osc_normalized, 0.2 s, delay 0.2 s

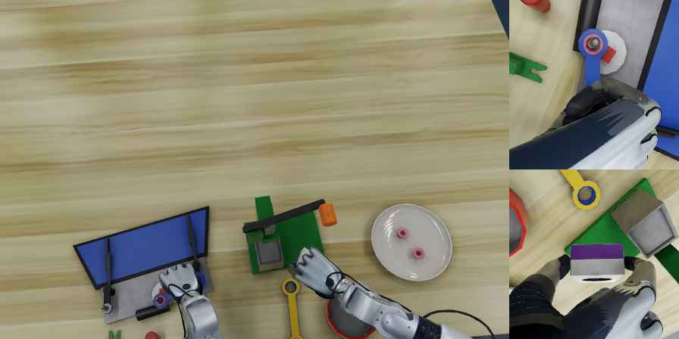R 251 -56 132, 36 5 -93, 52 82 25, 45, tips 15 66 138, 16 125 135, -1 78 86, -15 79 84, -29 84 78. L 252 213 66, 2 12 -99, 89 45 7, 28, tips -6 78 133, -8 120 132, 4 82 83, 18 84 81, 32 88 73. Camera 71 45 1030, 43 0 -90, -5 -100 -2

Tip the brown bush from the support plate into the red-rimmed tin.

[-0.079, -0.095, -0.019, 0.107, 0.184, -0.112, 1.00, 0.000, 0.000, 0.000, 0.000, 0.000, 0.000, 0.000, 0.000, 0.000, 0.000, 0.000, 0.000, 0.000, 0.000, 0.000, 0.000, 0.000, 0.000, 0.000, 0.000, 0.000, 0.30, 0.000, 0.000, 0.000, 0.000, 0.000, 0.000, 0.000, 0.000, 0.000, 0.000, 0.000, 0.000, 0.000, 0.000, 0.000]
